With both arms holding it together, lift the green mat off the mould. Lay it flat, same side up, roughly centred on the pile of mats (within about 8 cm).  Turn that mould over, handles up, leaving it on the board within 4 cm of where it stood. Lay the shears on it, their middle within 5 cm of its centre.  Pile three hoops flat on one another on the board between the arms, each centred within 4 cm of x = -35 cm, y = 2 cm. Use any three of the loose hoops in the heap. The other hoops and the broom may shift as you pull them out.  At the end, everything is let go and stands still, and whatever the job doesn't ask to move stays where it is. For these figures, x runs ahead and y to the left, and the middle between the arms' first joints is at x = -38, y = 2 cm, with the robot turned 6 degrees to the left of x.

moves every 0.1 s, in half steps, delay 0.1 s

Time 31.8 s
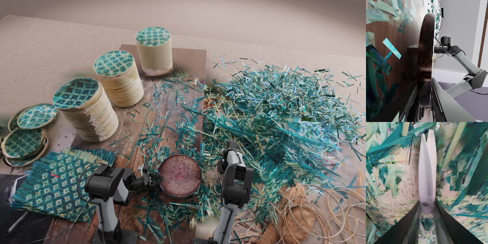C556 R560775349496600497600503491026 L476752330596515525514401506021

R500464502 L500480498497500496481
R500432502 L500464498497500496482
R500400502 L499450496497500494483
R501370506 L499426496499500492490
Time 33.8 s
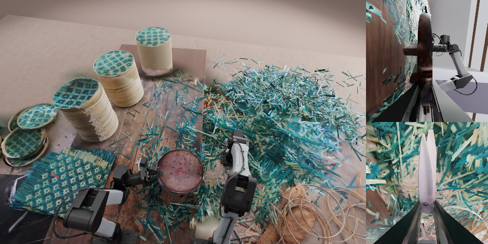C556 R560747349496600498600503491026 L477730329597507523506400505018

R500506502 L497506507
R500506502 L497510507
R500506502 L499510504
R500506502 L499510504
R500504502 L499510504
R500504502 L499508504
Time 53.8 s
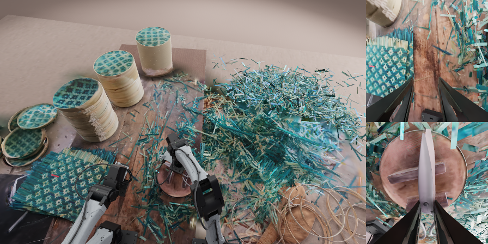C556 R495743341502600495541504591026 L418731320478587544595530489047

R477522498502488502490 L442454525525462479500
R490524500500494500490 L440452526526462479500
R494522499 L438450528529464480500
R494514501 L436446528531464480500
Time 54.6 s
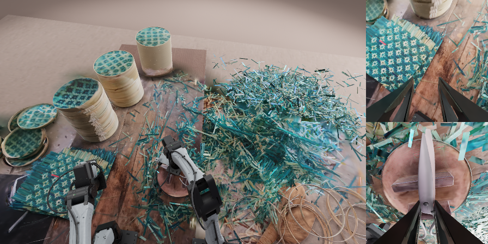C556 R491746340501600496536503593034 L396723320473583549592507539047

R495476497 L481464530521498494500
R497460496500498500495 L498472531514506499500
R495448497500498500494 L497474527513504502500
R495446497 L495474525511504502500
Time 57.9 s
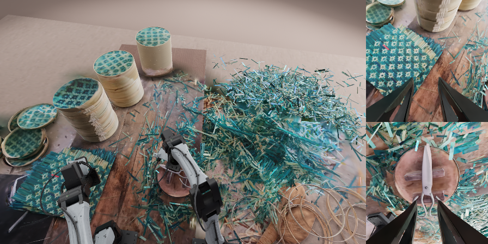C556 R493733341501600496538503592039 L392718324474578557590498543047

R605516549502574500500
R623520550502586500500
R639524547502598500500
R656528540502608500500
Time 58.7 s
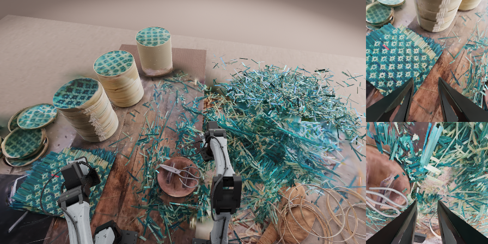C556 R538736353498600499597502523039 L392718324474578557590498543047

R706538471502640500500
R706542451502644500500
R705538435504646499500
R700542417504646499500
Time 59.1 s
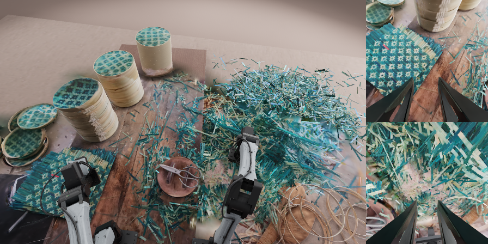C556 R573739348498600502588503453039 L393718324474578557590498543047

R688542399504644499500
R678542385504642499500
R661544374504638499500
R647542364504634499500
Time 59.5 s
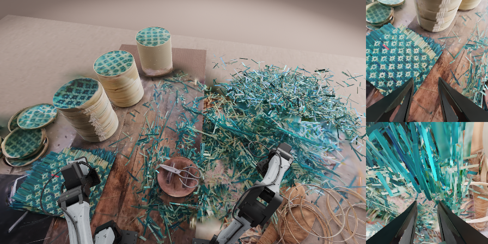C556 R604742331501600505534505406039 L393718324474578557590498543047

R630542359502628500500
R612542359502622500500
R594544362502614500500
R575546368500604502500
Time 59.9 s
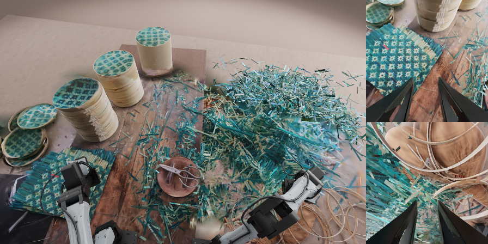C556 R626743307505600507470508405039 L393718324474578557590498543047

R560544379500592502500
R549542391500580502500
R535544408498568502500
R523542428497552505500
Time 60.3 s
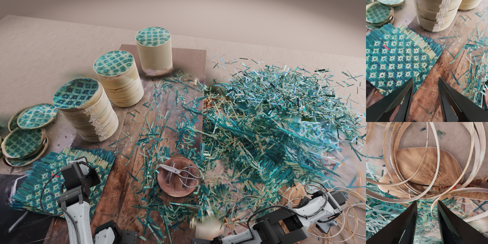C556 R636745288509599506431510428039 L393718324474578557590498543047

R513540453497538505500
R505540473497524505500
R501540484495514505500
R500540488495508505500
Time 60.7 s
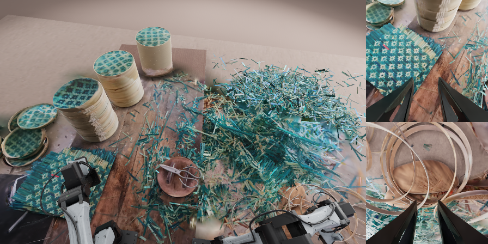C556 R639745281510599506420512441039 L393718324474578557590498543047

R500536488495506505500
R500536488495506505500
R498536488495506507500
R498534490495506507500
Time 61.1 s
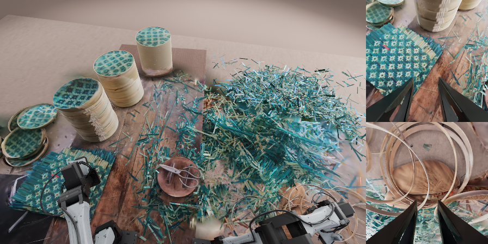C556 R639746281510599505419511442039 L393718324474578557590498543047

R499526494495504505500
R499512496
hold
hold
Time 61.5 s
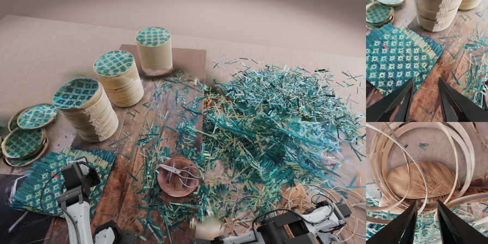C556 R639750281508600503418508444039 L393718324474578557590498543047

hold
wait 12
R502518500502500500490
R504540499502500502490
R504554499502500502490
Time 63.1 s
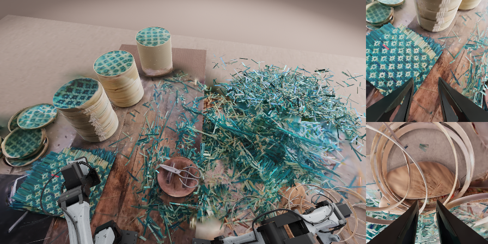C556 R639751280509600503418509444032 L393718324474578557590498543047

R504564501500498502495
R502558500500498502492
R504544501502500500495
R504528501502500500490
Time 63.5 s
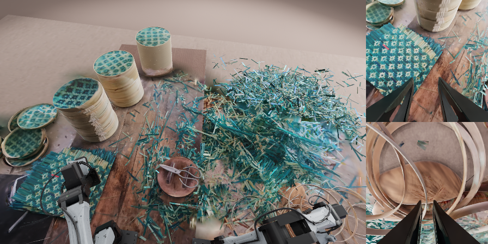C556 R639757280508600502418508444021 L393718324474578557590498543047

R504520499502500500493
R500518500
R498518498
R498518498
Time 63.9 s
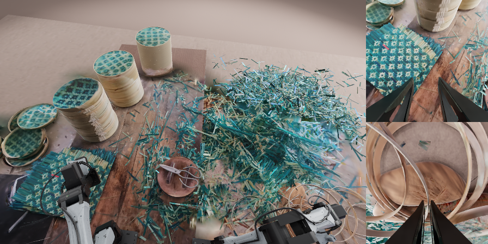C556 R640758281509600503418509444013 L393718324474578557590498543047

R496520499
R496518499501498504488
R496512499500498502488
R498504500
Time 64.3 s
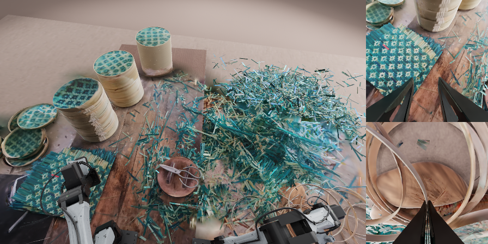C556 R640760280508600503418508444004 L393718324474578557590498543047

hold
hold
R496500501
R496488501
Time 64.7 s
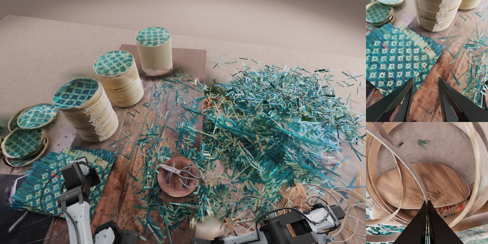C556 R640760280509600503418509444003 L393718324474578557590498543047

R496476501
R496442501
R496410501
R498374502
R503350504
R500334502
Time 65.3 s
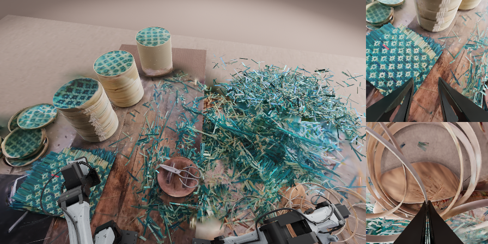C556 R640753280506600502418506443003 L393718324474578557590498543047

R492330500
R485374499
R477420496
R475458495
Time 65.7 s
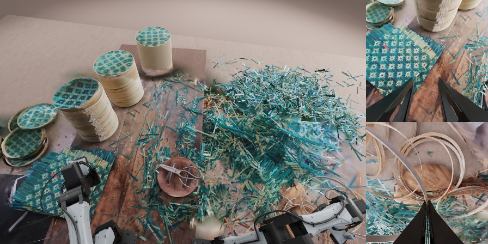C556 R643734281509600503418509443003 L393718324474578557590498543047

R483468497
R492466500
R496466501503502495498
R500466502503502493498
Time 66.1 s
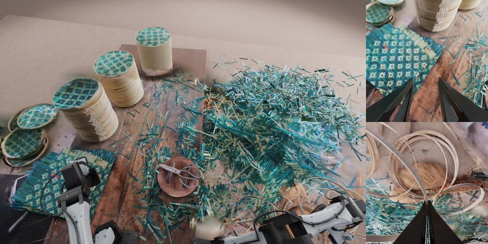C556 R640733280505600502418505443003 L393718324474578557590498543047

R505470503503502493498
R504478501503502493498
R502490502
hold
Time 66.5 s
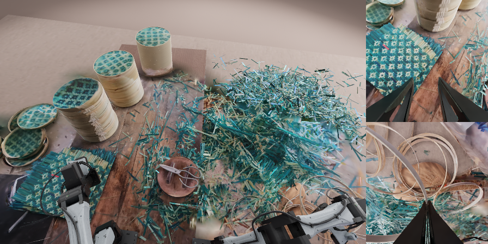C556 R640729281508600503418508443003 L393718324474578557590498543047

R500506500
R502508500
R500508500
R500508500
R502508500
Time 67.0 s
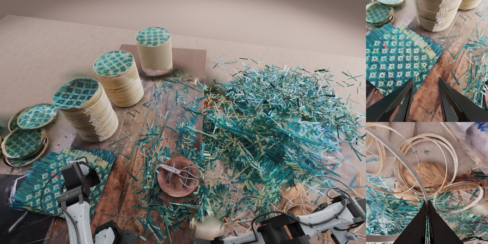C556 R640728281508600504418509443003 L393718324474578557590498543047

R502506500
R502506500
R500506500
R502506500
R500506500
R502506500
R502506500
R500506500
R500506500
R497506505498498500498
R489506518498490502498
R479504541498480502498
R465500564498468500498
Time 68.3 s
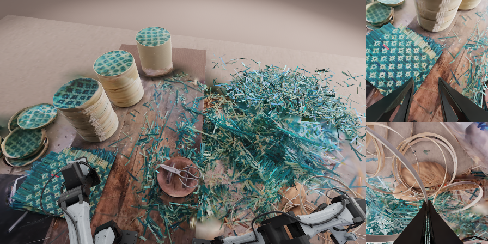C556 R639729281507600503418508443003 L393718324474578557590498543047

R446498592498452500498
R428490611498438498498
R413476620499428496498
R398466625503420493498
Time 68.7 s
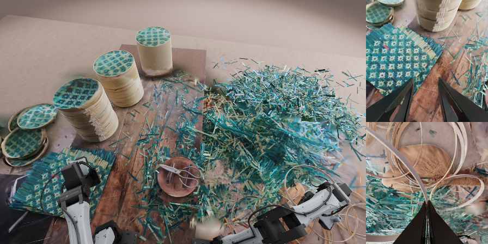C556 R631733295502600502433503426003 L393718324474578557590498543047

R379466625503412493498
R358472621503404493498
R340478614503398495498
R328480602503392495498
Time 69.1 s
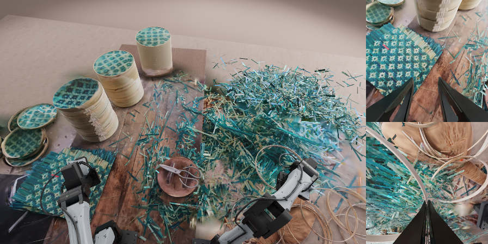C556 R609732315500600502472502404003 L393718324474578557590498543047

R319482587503388495498
R309486569506384497498
R303490546506382497498
R303492523506380499498
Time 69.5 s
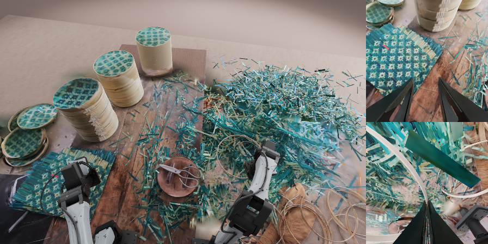C556 R578733329498600500530501405003 L393718324474578557590498543047

R305494504506380499498
R314496486506380499498
R323500466504380501498
R338502449504382501498
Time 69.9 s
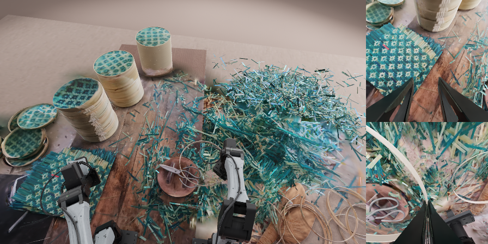C556 R545735328498600498581500441003 L393718324474578557590498543047

R354504436504386501498
R368506427505390503498
R385508422505396503498
R402510421505402503498
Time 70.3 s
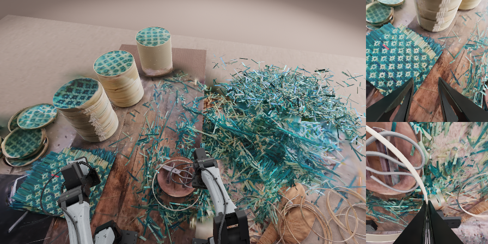C556 R521737316500600496600500496003 L393718324474578557590498543047

R418508420503408506498
R431508426503416506498
R444506431503426506498
R456506439503436506498
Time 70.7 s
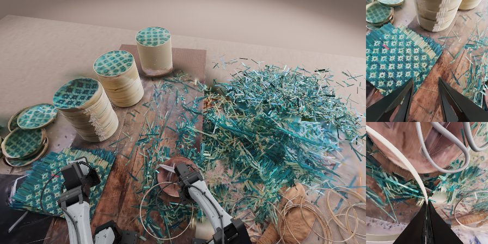C556 R508740303502600495591500541003 L393718324474578557590498543047

R466504449503446506498
R474500462503458506498
R481498475501470506498
R487494486501480506498
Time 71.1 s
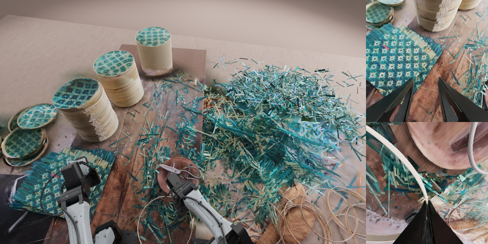C556 R503742295503600496578501563003 L393718324474578557590498543047

R490494492501488506498
R493494493501490506498
R493494493501492504498
R492492491501492504498
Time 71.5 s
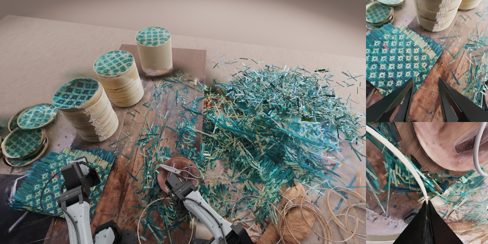C556 R503743295503600496575501566003 L393718324474578557590498543047

R493492493501494504498
R493492493501494504498
R497496494
R499498496
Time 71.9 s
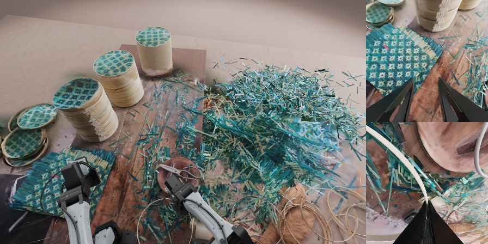C556 R502742294501600497574501568003 L393718324474578557590498543047

hold
hold
hold
R500530498
R499560496
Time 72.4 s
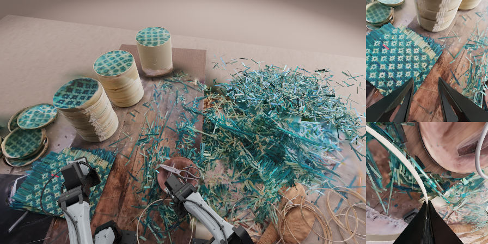C556 R502742294501600497573502568003 L393718324474578557590498543047

R498566498
R491574508
R485578517505502505498
R485562517505502505498
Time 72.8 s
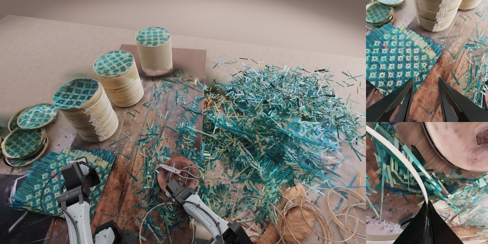C556 R504752291503600494572502569003 L393718324474578557590498543047

R485548517507502505498
R481532520507502507498
R487528515505502505498
R492526510
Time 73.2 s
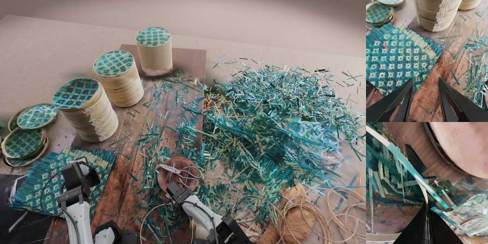C556 R503759292501600496572502569003 L393718324474578557590498543047

R494518509
R493512507
R495508507502502500518
R499508504500502498518
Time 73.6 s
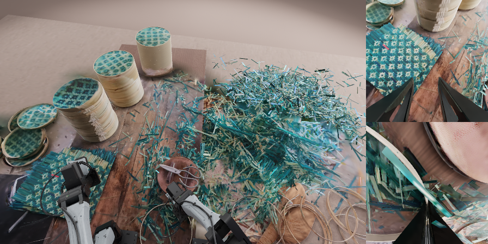C556 R502761293500600496572502569005 L393718324474578557590498543047

R499508504500502498513
R499508504
R499506504
R499502504
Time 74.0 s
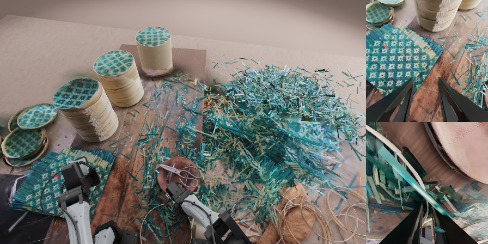C556 R502761293501600496572502569020 L393718324474578557590498543047

R499482504502502500507
R500464502502502500507
R500428502502502500506
R498394502
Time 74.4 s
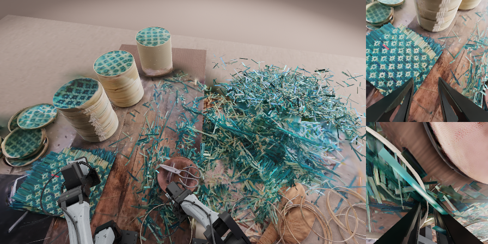C556 R502760293501600496573502569027 L393718324474578557590498543047

R502368502
R509362492
R519406482493500493500
R524452475490500492500
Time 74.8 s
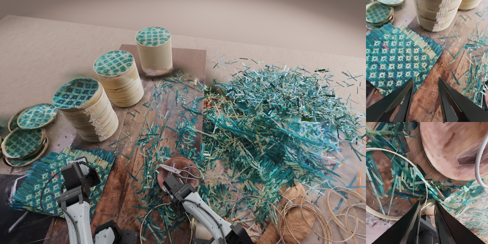C556 R499741297497600501573502569028 L393718324474578557590498543047

R525486473490500490500
R519492480495500493500
R512492490
R509492492
